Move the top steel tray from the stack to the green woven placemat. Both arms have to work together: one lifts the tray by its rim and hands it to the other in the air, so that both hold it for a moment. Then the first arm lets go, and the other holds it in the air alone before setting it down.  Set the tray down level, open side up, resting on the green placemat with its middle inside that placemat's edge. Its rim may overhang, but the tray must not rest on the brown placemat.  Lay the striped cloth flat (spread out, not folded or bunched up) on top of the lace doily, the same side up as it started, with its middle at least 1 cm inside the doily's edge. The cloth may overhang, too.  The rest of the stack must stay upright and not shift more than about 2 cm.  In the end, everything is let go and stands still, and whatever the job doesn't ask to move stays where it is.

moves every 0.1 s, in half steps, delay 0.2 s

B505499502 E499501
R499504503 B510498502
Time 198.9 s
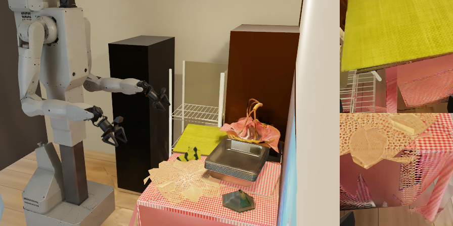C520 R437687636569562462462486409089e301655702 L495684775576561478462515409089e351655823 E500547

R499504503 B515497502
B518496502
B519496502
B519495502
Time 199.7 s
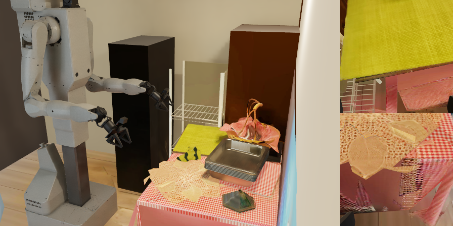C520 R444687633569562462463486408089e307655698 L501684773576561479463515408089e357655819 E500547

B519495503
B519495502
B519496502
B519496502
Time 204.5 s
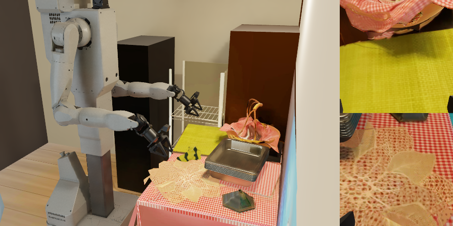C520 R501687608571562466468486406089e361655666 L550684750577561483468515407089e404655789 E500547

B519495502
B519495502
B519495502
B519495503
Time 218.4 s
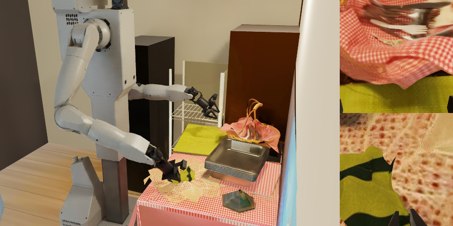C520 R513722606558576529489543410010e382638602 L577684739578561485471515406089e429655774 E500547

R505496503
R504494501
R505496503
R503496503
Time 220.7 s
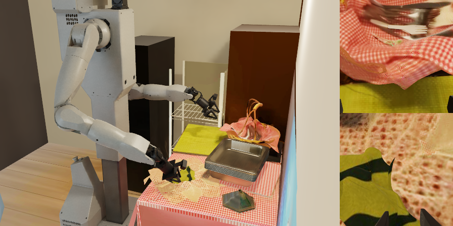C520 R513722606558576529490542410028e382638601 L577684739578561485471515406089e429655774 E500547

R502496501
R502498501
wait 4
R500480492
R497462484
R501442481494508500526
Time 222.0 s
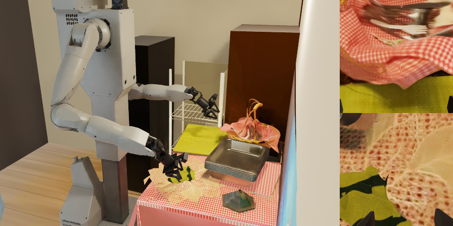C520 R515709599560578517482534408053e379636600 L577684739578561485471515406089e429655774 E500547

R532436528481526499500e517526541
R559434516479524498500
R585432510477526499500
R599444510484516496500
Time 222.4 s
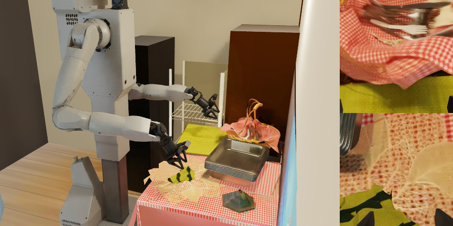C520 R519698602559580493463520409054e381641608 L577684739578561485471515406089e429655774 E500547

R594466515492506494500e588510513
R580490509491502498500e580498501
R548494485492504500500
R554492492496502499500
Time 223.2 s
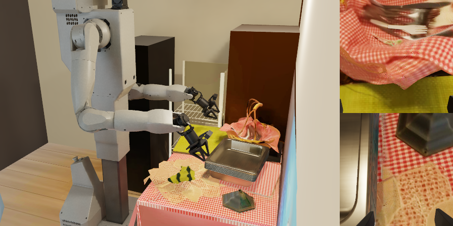C520 R549689603558577474453505412054e408645616 L577684739578561485471515406089e429655774 E500547

R552498499
R548504498496500501500
R546496499496500499500
R540492502
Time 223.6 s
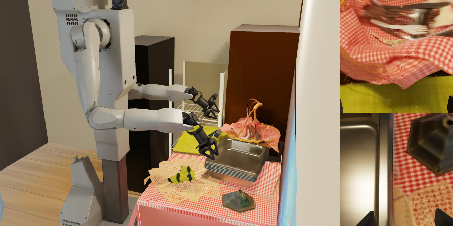C520 R559689603558576471453503412054e419644618 L577684739578561485471515406089e429655774 E500547

R531496507498500499500
R523500501
R517502501e520492496
R517500501e517492495
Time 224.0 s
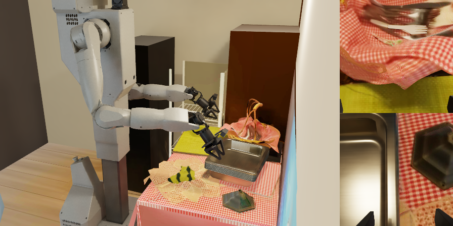C520 R565688603559575470453502412054e425643619 L577684739578561485471515406089e429655774 E500547

R518498499498500499500
R516498497
R514498498
R508500500
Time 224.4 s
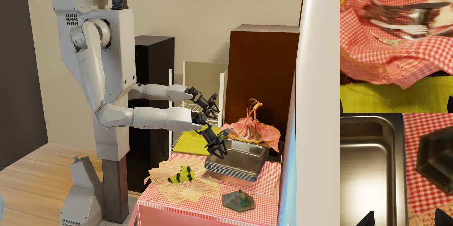C520 R568688604559575469453501412054e428641619 L577684739578561485471515406089e429655774 E500547

R504502501
hold
hold
hold
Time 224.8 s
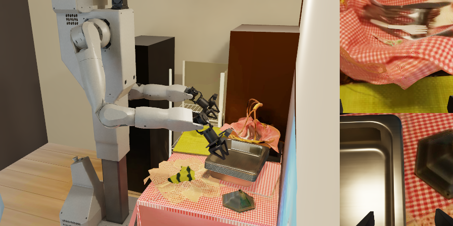C520 R569688603559575469453501412054e430641619 L577684739578561485471515406089e429655774 E500547

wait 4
R507510502502500506496
R512522505503500511500
R521528508507500515500
R526526509508502512500
R523520508507502510500
R517518507507500510500
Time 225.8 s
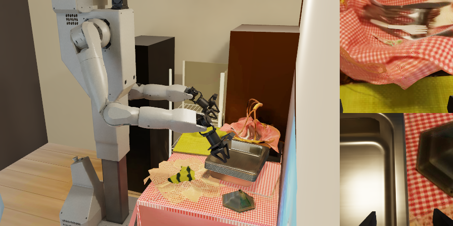C520 R572694604552580471453499412050e435639621 L577684739578561485471515406089e429655774 E500547

R514516504507500508500
R511512503504500507500
R507508502e518486490
R506504506502500501464e510488486
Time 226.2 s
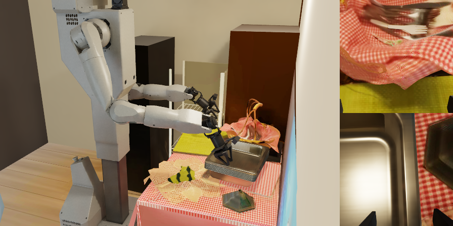C520 R575698604547584473452499412050e442637623 L577684739578561485471515406089e429655774 E500547

R504500501500502500464
R502498493498502501478
R500498494
R501502496
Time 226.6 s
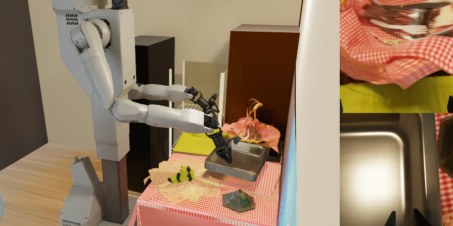C520 R576699608547585476454500411013e444636623 L577684739578561486471515406089e429655774 E500547

R499506496
R499508496
R499508498
R499506496501500502487
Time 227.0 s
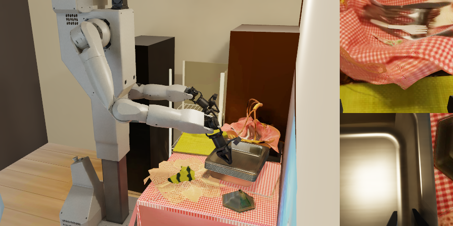C520 R576699607547585475453500412013e444636623 L577684739578561486471515406089e429655774 E500547

R497506497501502502487e501494489
R498504499e499496490
R501496496
R500496492
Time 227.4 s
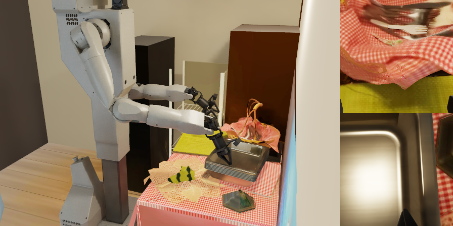C520 R576701608546585476453500412000e444635623 L577684739578561486471515406089e429655774 E500547

R500496492
R500496494
R500496494
R501496496
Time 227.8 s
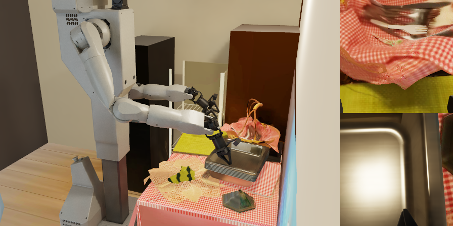C520 R576701609546585476453500412000e444635622 L577684739578561486471515406089e429655774 E500547

R501498496
hold
hold
hold
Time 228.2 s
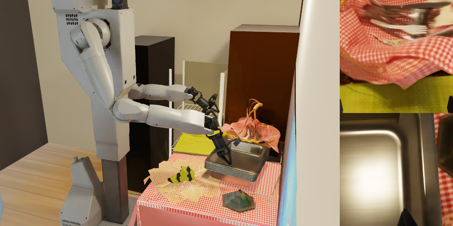C520 R576701608546585475453500412000e444635622 L577684739578561486471515406089e429655774 E500547

hold
R498490501
R499480498
R496484493
R493492492
R491500492500498500524
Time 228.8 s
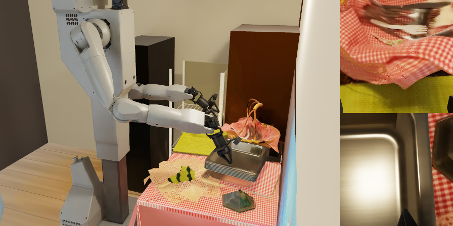C520 R576698607546585475453499412000e444635621 L577684739578561486471515406089e429655774 E500547

R494502494500500500524
R493510496501500502518
R494512502e498494486
R495514504e500494485
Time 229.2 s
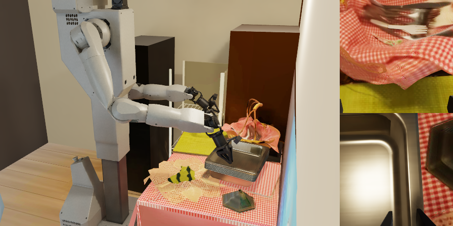C520 R576697604547584474453499412022e443634620 L577684739578561486471515406089e429655774 E500547

R496516499
R500510494
R501508496
R502504499499500498477
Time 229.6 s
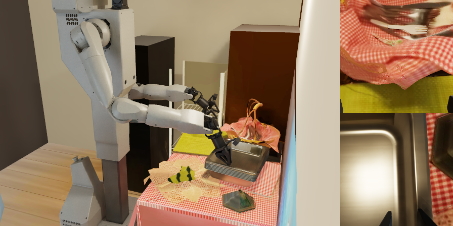C520 R575700606546586476453500412022e443634619 L577684739578561486471515406089e429655774 E500547

R501502502500500500477
R499502502500500500490
R499502502
R499504502
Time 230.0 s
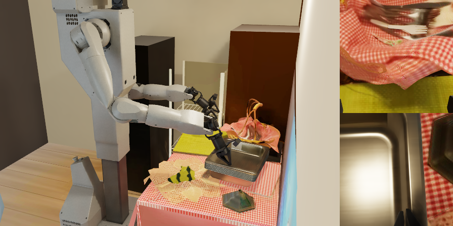C520 R575700605546585475452500412002e443634619 L577684739578561486471515406089e429655774 E500547

R499504504
R499504504
R499504502
R498504501
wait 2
R499486502
R501470502
R502450499
R505434496
R511422495
R513420496
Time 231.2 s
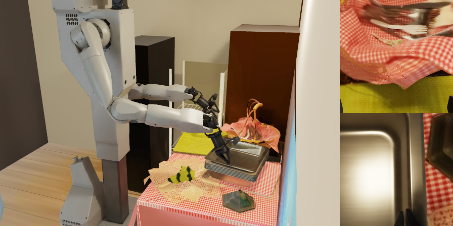C520 R573695606544586475453498412002e442634618 L577684739578561486471515406089e429655774 E500547

R507430488e495486470
R498442473e490484461
R492462454
R488476445
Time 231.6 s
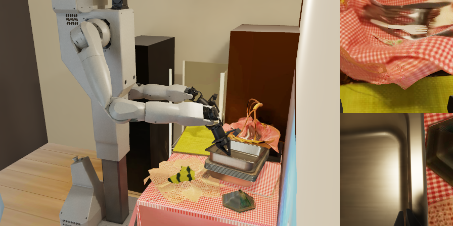C520 R573686606545587477453501412003e441633614 L577684740578561486471515406089e429655774 E500547

R493494464
R497508482
R502504493499500498540e500490485
R503498497498500499540e502490487
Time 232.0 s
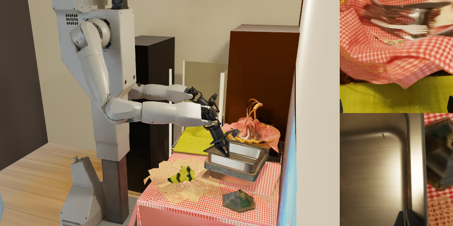C520 R571685598545586476453500412003e438632609 L577684740578561486471515406089e429655774 E500547

R503492497498500499540
R502492493500500500522
R501494496500500500509
R503494497
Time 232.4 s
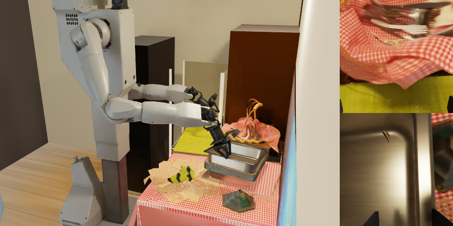C520 R571685599546585476454500411052e438631608 L577684740578561486471515406089e429655774 E500547

R501494498
R501494498
R502494499
R501504498495500504500
R501512496490500507500
R500520494486500510500
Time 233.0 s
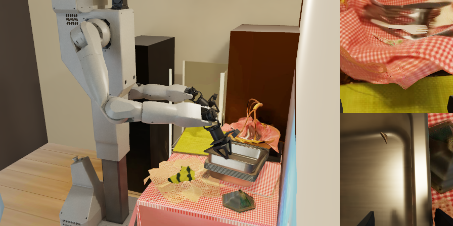C520 R571685599546585475453500412053e439631608 L577684740578561486471515406089e429655774 E500547

R499522498486500510500
R502520506490500507500
R502514501492500507500e516490497
R501508498493500504500e512486490
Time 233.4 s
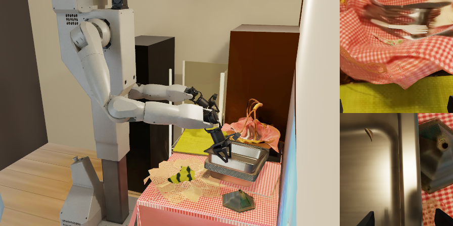C520 R571689596540586468453490413053e441630609 L577684740578561486471515406089e429655774 E500547

R505502494493500504500
R503504489491500505500
R502510491491500505500
R500508500495500504500
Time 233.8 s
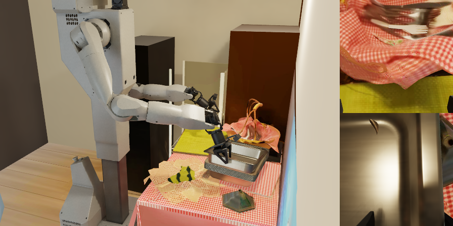C520 R571692596537586464454483413053e444629610 L577684740578561486471515406089e429655774 E500547

R499504502497500503460
R502500506498500501460
R501498504500500500460
R500498500500500500481
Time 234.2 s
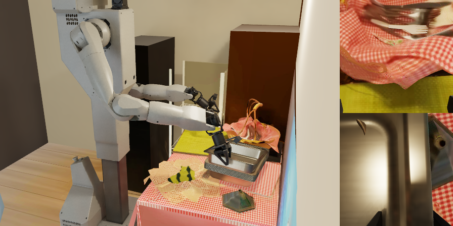C520 R571693595535585461454480414029e445628610 L577684740578561486471515406089e429655774 E500547

hold
hold
hold
hold
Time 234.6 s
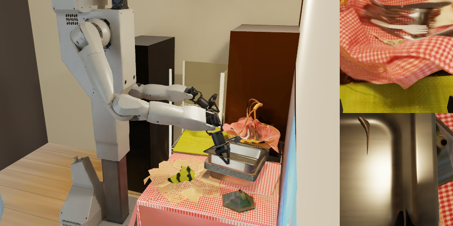C520 R570694596535585461454479413002e445629610 L577684740578561486471515406089e429655774 E500547

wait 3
R500484500503500495498
R500468500507500489498
R502450506514498483498
R506434498518500478498
R510422497518500476497
R512420505517500474497
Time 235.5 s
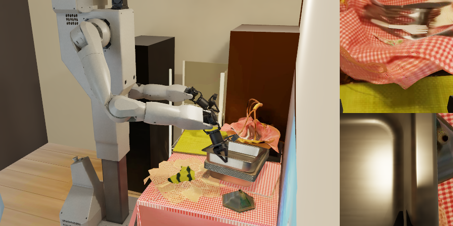C520 R568691597539585465454485412003e440630608 L577684740578561486471515406089e429655774 E500547

R493440525515498479497 L482492495500500500476
R475460543510498484497e453504475 L464486490500500500476
R461484564505494490497e451510483 L447482485500500500488
R459494565502494491497 L439488485
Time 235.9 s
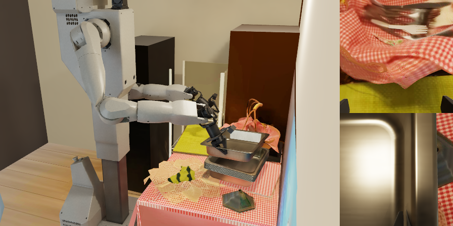C520 R566679596549582471452498412003e432630602 L576682740578561486471515406070e428655774 E500547

R462496560502496493497 L441490484
R462494555502498493497 L443484484
R465488558502496491497 L442484486
R467488558500496492497 L443484486
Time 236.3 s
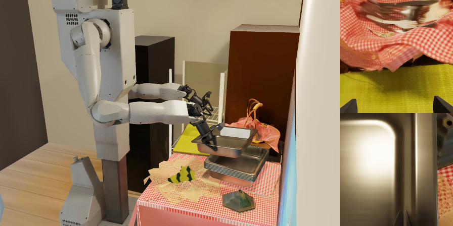C520 R555682610551582473455498411003e422633601 L565678737578561486471515406064e418655774 E500547

R464492559500496492497 L443488484
R460492556500496492497 L440486482
R463492557502496491497e454528528 L442486482498502501500
R463492557502498491497e453532537 L451492477492506502500
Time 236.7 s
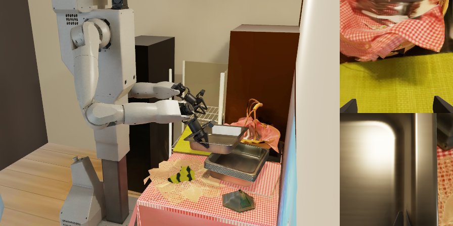C520 R547683619553580473457498410003e415636602 L556675734578561486471515406064e410654774 E500547

R459496558502500491497 L457498475488508502500
R461498570504496493497 L462500472486510502500
R460498568503498491497e441546581 L470506471484510503500
R458500567501500489497 L483510470482512503500
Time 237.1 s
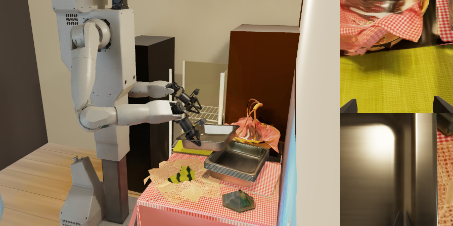C520 R538684627555578471458496409003e405642608 L547673730577560480467511406064e403653774 E500547

R458502569503500491497 L487510471484514503500
R461500564504498493497e448526564 L492508480488510502500
R471492549503500491497 L495510491492506500500
R477490542503502491497 L493510492494504502500
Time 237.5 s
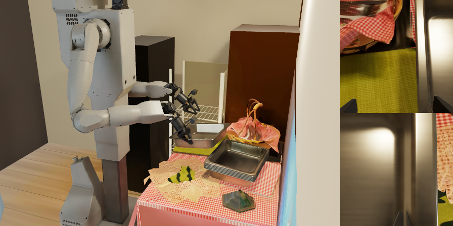C520 R527687640558576470459496409003e393648621 L543673723574558465458498409064e400652776 E500547

R485488534503500491497e465516558 L494508493496504501500
R493486525502502491497e468518568 L496506495
R492488530506502492497 L497504497
R495488531507500494497 L498504501
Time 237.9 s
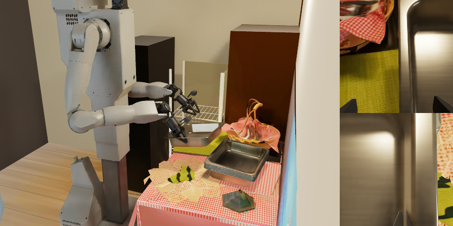C520 R522688643560574468457495410003e386651630 L543674721573557462456495410064e400652776 E500547

R499484523504498493497e479510554
R502482512502500493497e478510567
R498486521504502493497
R499490532507500494497
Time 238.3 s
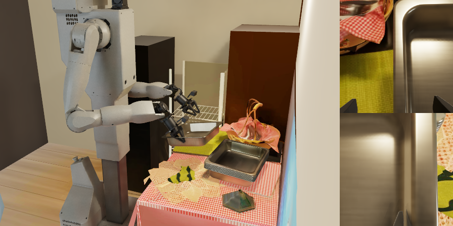C520 R519688646560573468458495409003e382653638 L543674721573557462456495410064e400652776 E500547

R502486520504500493497e486504544
R508482512504500493497e492504542 Le503500511
R509480508504502493497 Le503500511
R512480511505498494497
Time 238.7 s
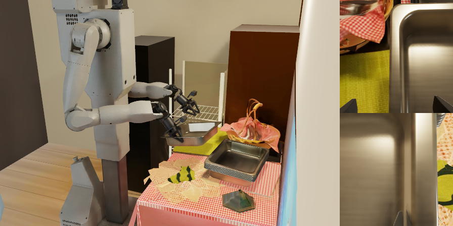C520 R517689649560573468458496409003e379653645 L542675721573557461456495410064e400652777 E500547

R512480507505500494497
R512482505505500494497
R514480504504500493497
R512480505504500493497
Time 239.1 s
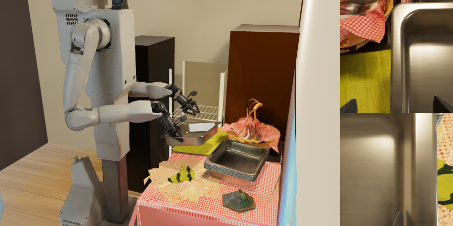C520 R517689650560573469458496410003e378654648 L543675721573557461456495410064e400652778 E500547

R514480504504500493497
R511480507504500493497 L501516498
R509480510504500493497 L505534494
R507482515502500493497e493502540 L508554491500502506500
R505482517502500493497e490502551 L513558488503504511500
R502484527505500494497 L518552484505506515500
